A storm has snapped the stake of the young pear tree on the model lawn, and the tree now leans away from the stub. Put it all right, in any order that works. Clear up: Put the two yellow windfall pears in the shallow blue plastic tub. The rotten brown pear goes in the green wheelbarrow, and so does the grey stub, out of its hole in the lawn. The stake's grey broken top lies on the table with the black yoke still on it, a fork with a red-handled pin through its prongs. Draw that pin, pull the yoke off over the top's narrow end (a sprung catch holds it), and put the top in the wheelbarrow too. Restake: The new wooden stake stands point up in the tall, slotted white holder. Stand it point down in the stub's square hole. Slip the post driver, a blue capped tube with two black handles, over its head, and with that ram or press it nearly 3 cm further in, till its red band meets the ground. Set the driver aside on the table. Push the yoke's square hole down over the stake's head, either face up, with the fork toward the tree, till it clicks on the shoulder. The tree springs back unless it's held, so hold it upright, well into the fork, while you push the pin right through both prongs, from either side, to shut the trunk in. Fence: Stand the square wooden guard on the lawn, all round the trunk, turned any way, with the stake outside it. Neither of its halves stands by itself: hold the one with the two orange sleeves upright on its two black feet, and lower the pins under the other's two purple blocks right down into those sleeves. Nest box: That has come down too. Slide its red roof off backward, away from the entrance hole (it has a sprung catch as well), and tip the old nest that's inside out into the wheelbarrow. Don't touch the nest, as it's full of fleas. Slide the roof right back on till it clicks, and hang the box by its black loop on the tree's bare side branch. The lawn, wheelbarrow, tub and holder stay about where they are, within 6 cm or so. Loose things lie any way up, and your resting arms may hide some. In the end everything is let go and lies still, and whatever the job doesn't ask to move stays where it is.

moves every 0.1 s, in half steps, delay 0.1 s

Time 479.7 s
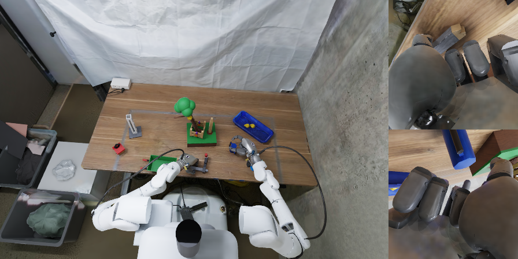C559 R564801406434566534464512408049e608752268 L505820372517598493522503597033e404758292

L498502500500500500471
L498502498498500500487
L498502498498500500487
L498502500500500502487
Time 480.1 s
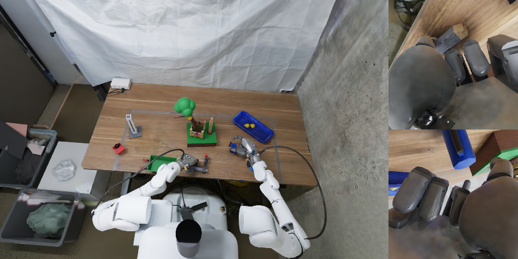C559 R564801406434566534464512408049e608752268 L506820372517598493522504597015e404758292

hold
hold
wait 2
R498492496496502508500 L500488500
R498484494495504518500 L500474500
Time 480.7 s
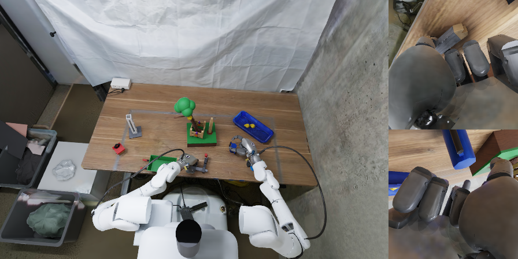C559 R564801406433566534463511408049e608752267 L505820372516598492522504597015e404758292

R495476490496508528500 L500452502
R493472486494510532500 L498438508
R491472484494508534500 L487430523514500493490
R493470484494508534500 L476430535522500491490
